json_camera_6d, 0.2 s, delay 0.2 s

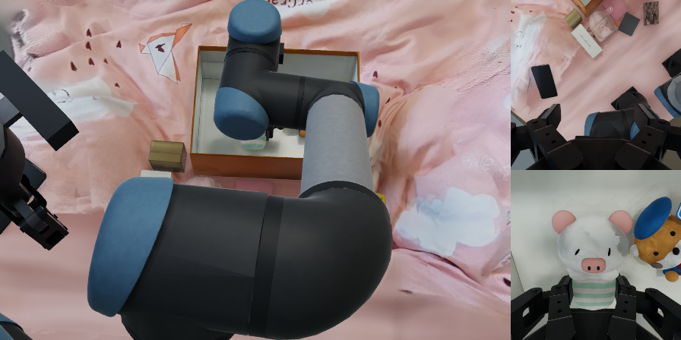R -3 -71 1123, -1 48 87, 100 6 -2, 42. L -236 32 634, 0 33 94, 70 67 -23, 85. Camera 1071, 0 -33 -94
{"right": {"position": [-0.003, -0.071, 1.123], "rotation": [0.065, -0.872, 0.484, 0.998, 0.062, -0.023], "gripper": 0.042}, "left": {"position": [-0.236, 0.032, 0.634], "rotation": [0.713, -0.662, 0.232, 0.701, 0.675, -0.231], "gripper": 0.085}}

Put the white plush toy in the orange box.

{"right": {"position": [-0.003, -0.071, 1.125], "rotation": [0.065, -0.872, 0.484, 0.998, 0.061, -0.023], "gripper": 0.068}, "left": {"position": [-0.235, 0.032, 0.634], "rotation": [0.713, -0.662, 0.233, 0.701, 0.674, -0.231], "gripper": 0.085}}
